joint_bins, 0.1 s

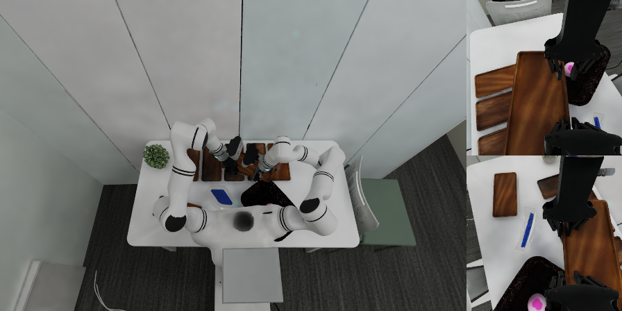R joints 61 88 -109 -117 -102 -104 196, 258 -66 244, 8 25 -97, 94 -33 0, 17. L joints -128 -80 55 -85 132 53 -49, 288 21 229, -14 -40 -91, -94 33 0, 6. Camera -186 23 1305, 46 1 -89, -1 -100 -2

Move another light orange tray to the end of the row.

127 129 127 128 126 129 127 72 128 128 128 128 128 128 128 0
